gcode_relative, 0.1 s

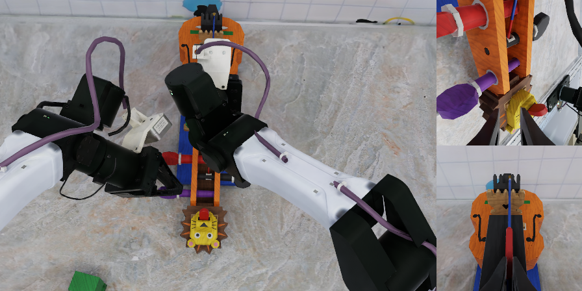R 507 8 156, 91 -2 -42, -2 -100 0, 5. L 290 67 141, -4 -72 -70, -22 -67 71, 16. Camera 1 8 841, 47 -2 -88, 1 -100 2

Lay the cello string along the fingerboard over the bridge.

T1 G91 G1 X-0.1 Y0.0 Z0.9 A0.0 B0.0 C0.0 S0.0
T2 G91 G1 X0.0 Y0.0 Z0.0 A0.0 B0.0 C0.0 S15.7
